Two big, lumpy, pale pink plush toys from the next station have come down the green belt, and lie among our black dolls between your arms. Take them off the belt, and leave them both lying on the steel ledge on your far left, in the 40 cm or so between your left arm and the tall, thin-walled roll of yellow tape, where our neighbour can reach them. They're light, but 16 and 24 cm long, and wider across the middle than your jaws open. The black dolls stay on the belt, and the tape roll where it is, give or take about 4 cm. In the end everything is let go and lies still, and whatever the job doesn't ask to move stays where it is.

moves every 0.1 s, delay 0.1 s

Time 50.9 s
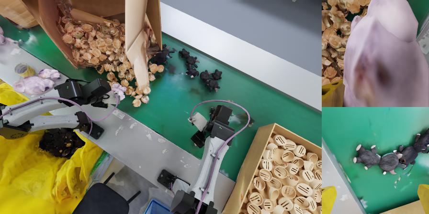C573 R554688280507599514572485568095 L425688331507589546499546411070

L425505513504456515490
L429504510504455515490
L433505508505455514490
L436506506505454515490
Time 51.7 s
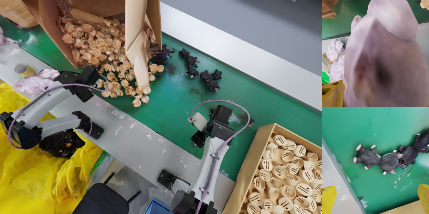C573 R554688280507599514572485568095 L387694337448580528561559447070

L444519500510457518490
L443525498510459519490
L447532495508467518490
L453534494508474516490
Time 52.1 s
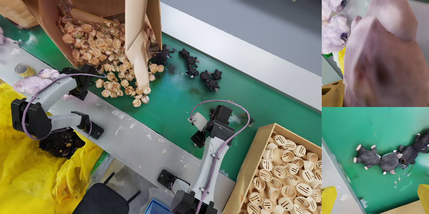C573 R554688280507599514572485568095 L371704335429570504569570481070

L465528497507485512490
L474522500506492510490
L482513503504498508490
L487508503501500507490
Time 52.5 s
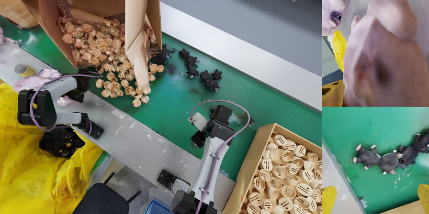C573 R554688280507599514572485568095 L363714333425566498566575497069

L490502502498501506490
L492499500496501506490
L493497497495501505490
L493497495494501505490
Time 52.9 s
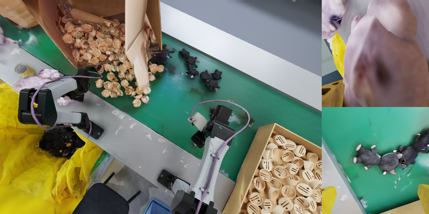C573 R554688280507599514572485568095 L362715335425566500566575500069

L493497494494501505490
L493497494494501505490
L495497494494501505490
L497498495495500503490
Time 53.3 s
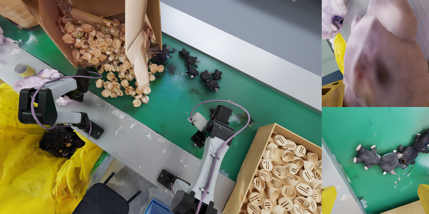C573 R554688280507599514572485568095 L361714334423563499563577498069

L498498496497500502490
L499499497
hold
hold
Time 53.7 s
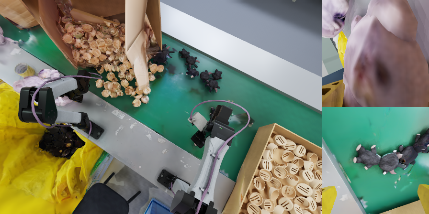C573 R554688280507599514572485568095 L360714334421562497562578495069

hold
hold
hold
L501500500500500500526
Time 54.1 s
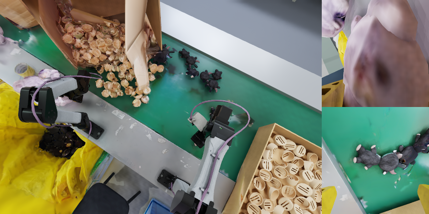C573 R554688280507599514572485568095 L360714333421562497562578495069

L501500500500500500526
L501500500500500500523
hold
L508496503501500499500
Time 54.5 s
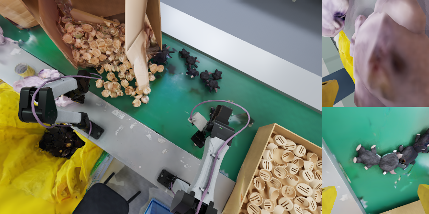C573 R554688280507599514572485568095 L360714333421561497562579495094

L515492504501500498500
L526482506
L533475506501499497500
L538468499499497497500
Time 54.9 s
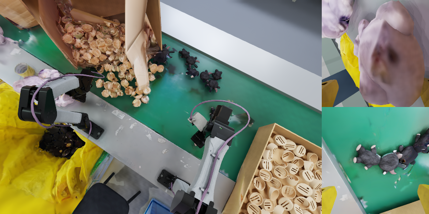C573 R554688280507599514572485568095 L366709337421561502561579495094

L537463491497495498500
L531462484496494499500
L525463480495493500500
L517469478494493500500
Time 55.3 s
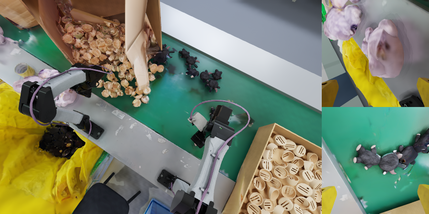C573 R554688280507599514572485568095 L378697338422562504562578496094

L512473480494494501500
L506483483494494500500
L503491487495495500500
L502496490495496500500
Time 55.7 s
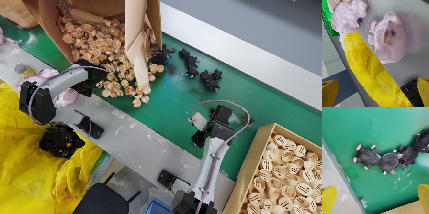C573 R554688280507599514572485568095 L380691335421561501561579497094

L502498492495497499500
L503499494496498499500
L503499494496498499500
L502498495496499499500
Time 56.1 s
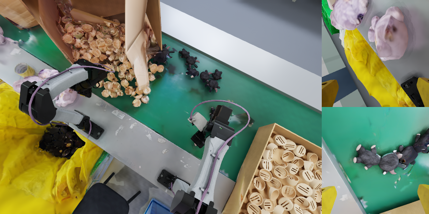C573 R554688280507599514572485568095 L380691334422562499562578498094

L501498495496499500500
L499497495496500501500
L498497495496500502500
L497496495497500502500
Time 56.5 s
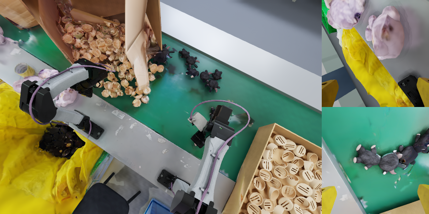C573 R554688280507599514572485568095 L381692334423563498563577498094

L497496495497500502500
L497496495497500502500
L497496495497500502500
L497496495497500502500
L497496495497500502500
L497496495497501502500
L497496495497501502500
L497496495497500502500
L496496495497500502500
L496496495497500502500
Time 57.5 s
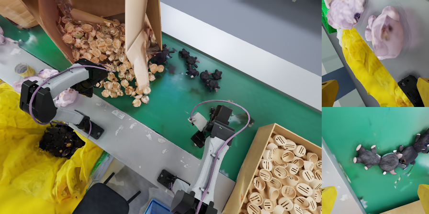C573 R554688280507599514572485568095 L382692334423563498563577498094

L496496495497500502500
L497496495497500502500
L497496495497500502500
L497496495497500502500
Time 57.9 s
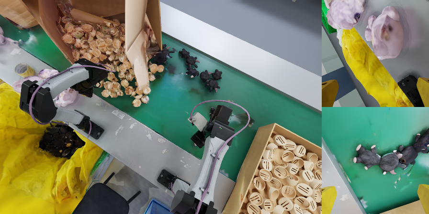C573 R554688280507599514572485568095 L382692334423563498563577498094

L496496495497500502500
L497496495497500502500
L497496495497500502500
L497496495497501502500
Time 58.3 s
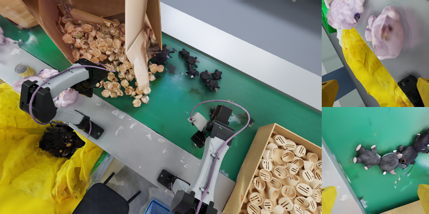C573 R554688280507599514572485568095 L382692334423563498563577498094

L497496495497500502500
L497496495497500502500
L497496495497500502500
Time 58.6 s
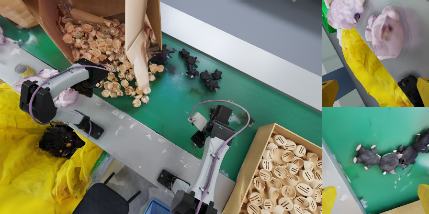C573 R554688280507599514572485568095 L382692334423563499563577498094

L497496495497500502500
L497496495496500502500
L497496495496500502500
done
